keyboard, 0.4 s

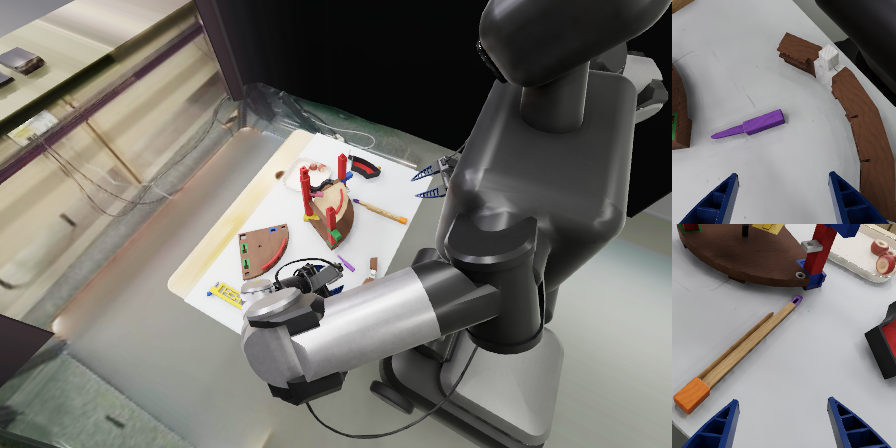R 266 814 627, -85 52 -3, -15 -20 97, 52. L -7 839 318, 58 66 49, 52 17 -84, 53. Camera 910, 0 86 51, 100 0 0

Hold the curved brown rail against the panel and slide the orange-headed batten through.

R> f16 s21 k4 e11 j3 x1 L> d7 f18 s43 k8 e7
